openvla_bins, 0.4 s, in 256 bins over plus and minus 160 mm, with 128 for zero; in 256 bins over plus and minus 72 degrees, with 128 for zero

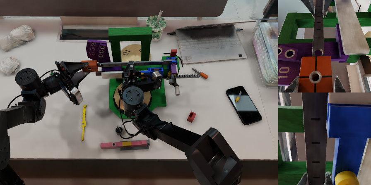R -30 -96 809, -6 -86 50, 0 51 86, 18. L -183 -83 800, 84 -46 28, -1 51 86, 37. Camera 862, 1 -48 -88

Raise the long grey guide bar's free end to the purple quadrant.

128 128 128 128 128 128 12 133 129 128 128 128 128 67
